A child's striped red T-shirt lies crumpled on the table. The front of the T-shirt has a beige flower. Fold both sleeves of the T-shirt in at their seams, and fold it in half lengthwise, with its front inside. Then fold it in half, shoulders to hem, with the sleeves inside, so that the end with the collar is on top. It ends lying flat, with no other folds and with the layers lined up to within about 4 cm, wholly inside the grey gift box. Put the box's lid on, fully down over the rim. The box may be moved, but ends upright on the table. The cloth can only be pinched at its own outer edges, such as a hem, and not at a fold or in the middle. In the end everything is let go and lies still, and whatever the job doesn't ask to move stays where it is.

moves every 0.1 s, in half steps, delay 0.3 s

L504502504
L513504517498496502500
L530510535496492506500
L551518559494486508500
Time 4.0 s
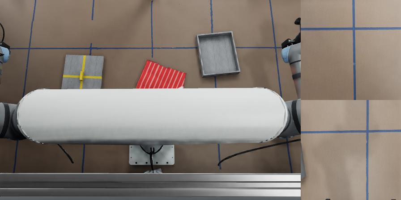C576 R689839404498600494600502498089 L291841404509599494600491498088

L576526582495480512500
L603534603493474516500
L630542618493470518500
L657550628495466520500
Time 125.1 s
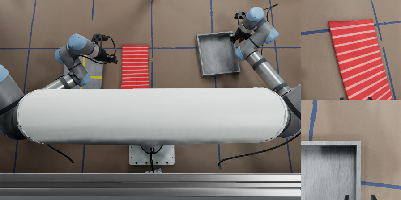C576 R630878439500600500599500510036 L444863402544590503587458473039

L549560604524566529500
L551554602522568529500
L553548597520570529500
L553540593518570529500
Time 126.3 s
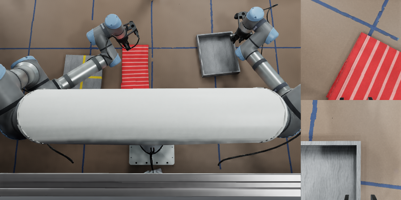C576 R630878439500600500599500510036 L461882435514599502541496409039

L530494539499544516500
L524492531499536514500
L519492525499528512500
L513492517500520508500
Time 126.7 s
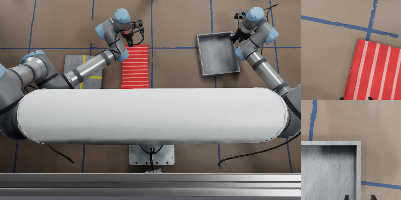C576 R630878439500600500599500510036 L466882441506600501519500402039

L509494512500514506500
L506496508500508502500
L504496504
L502498504
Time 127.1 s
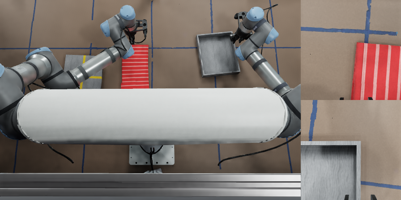C576 R630878439500600500599500510036 L468882444501600500506500400039

hold
hold
hold
hold
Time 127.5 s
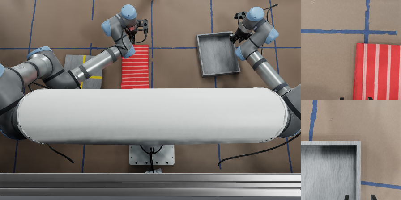C576 R630878439500600500599500510036 L469881445500600500503500400039

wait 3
L504512498500502500496
L506522498
L508530496500506502500
L510536493500506502490
L512538493500508502500
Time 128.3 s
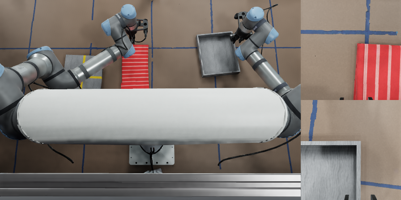C576 R630878439500600500599500510036 L469881445500600500503500400039

L512536493500508500500
L510534493500506500500
L510530493500506500504
L508528496500506500505
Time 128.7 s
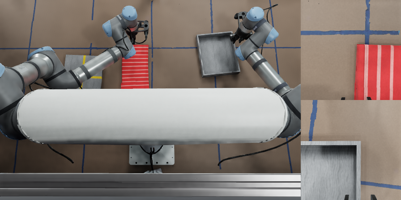C576 R630878439500600500599500510036 L470885445500600500501500400033

L508526496500506500506
L508524496500504500506
L506518496
L506518496
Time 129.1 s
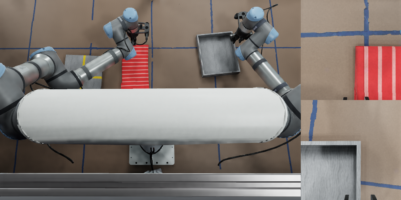C576 R630878439500600500599500510036 L471888445500600500498500400031

L504516496
L504516496
L502514496
L502514496
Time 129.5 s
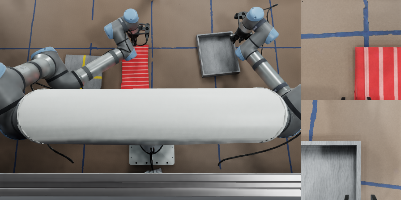C576 R630878439500600500599500510036 L471890445500600500497500400035

L502514496
L502512496
L502512496
L502512496
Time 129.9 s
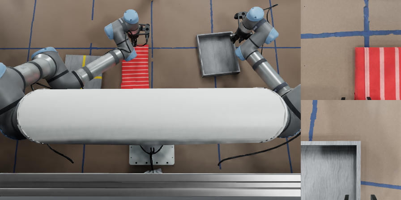C576 R630878439500600500599500510036 L471892445500600500497500400035

L504510496
L504510496
L504510496
L502510496
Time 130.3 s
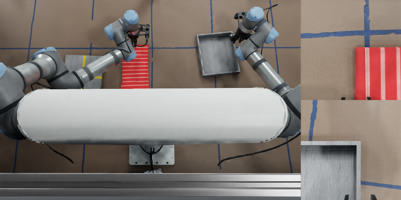C576 R630878439500600500599500510036 L471893445500600500497500400035

L502512496
L502512496
L502512496
L502510496
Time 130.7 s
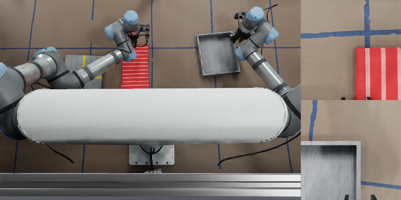C576 R630878439500600500599500510036 L471894445500600500497500400035

L502506496
L502504496500502500464
L502504496500502500464
L502504496500502500464
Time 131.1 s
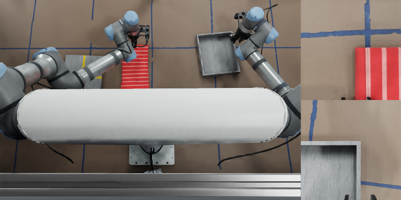C576 R630878439500600500599500510036 L471895445500600500497500400035

L502502498
L500502498500500500479
L500502500500500500488
L498500500500500500488
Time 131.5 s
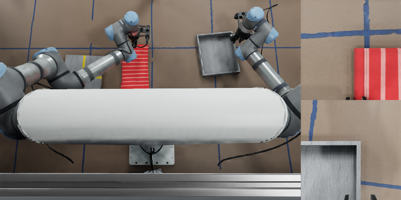C576 R630878439500600500599500510036 L472895444500600500497500400016

L498500500500500500488
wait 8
L500486494
L499472486500498500490
L496436464500496500490
L495402446498494500490
L492372428498492500490
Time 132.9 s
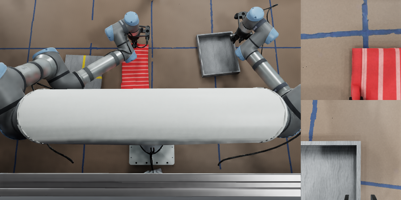C576 R630878439500600500599500510036 L472895444500600500496500400011

L492350416498490500490
L489340406498490500490
L492374426500492500490
L492374420500492502490
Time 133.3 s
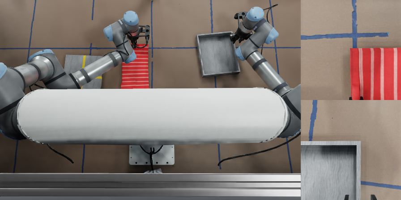C576 R630878439500600500599500510036 L471885438500600500498500400011

L493376410496494500490
L496370392494496500490
L500366374490496501490
L501398398490498501490
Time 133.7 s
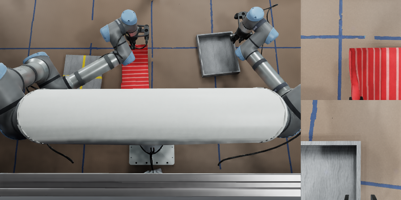C576 R630878439500600500599500510036 L471868428500600499502499400011

L502400390488500501490
L504398384488500501490
L505388370486500501490
L505380358486500501490
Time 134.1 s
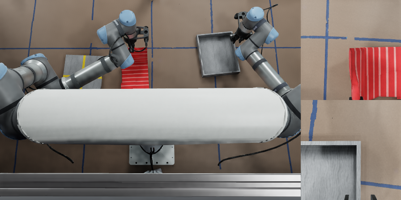C576 R630878439500600500599500510036 L470851414500600495504495400011

L504406388488500501490
L506402386488500499490
L506402386488500499490
L508394377488500499490
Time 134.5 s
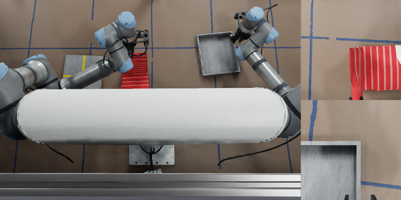C576 R630878439500600500599500510036 L471840401499600491504491401011

L506404392488500499490
L505420408490500501490
L505446438494500500490
L504466460
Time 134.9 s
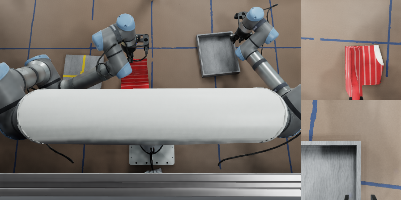C576 R630878439500600500599500510036 L471828387499599486504486401011

L505482478
L503490488
L504496494
L504498496
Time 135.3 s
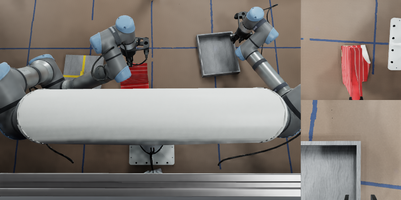C576 R630878439500600500599500510036 L471820378499598483504483402011

hold
hold
hold
hold
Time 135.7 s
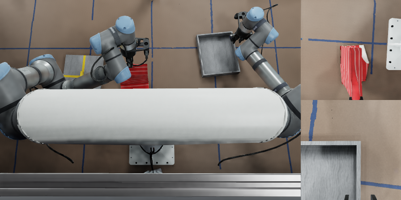C576 R630878439500600500599500510036 L471820377499598482504482402011

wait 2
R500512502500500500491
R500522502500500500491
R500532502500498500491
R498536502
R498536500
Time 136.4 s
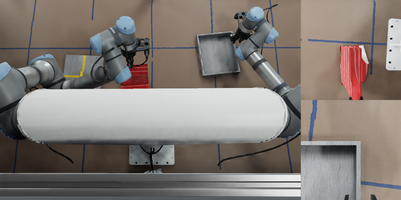C576 R631878439500600500599500510036 L472820377499598482504482402011

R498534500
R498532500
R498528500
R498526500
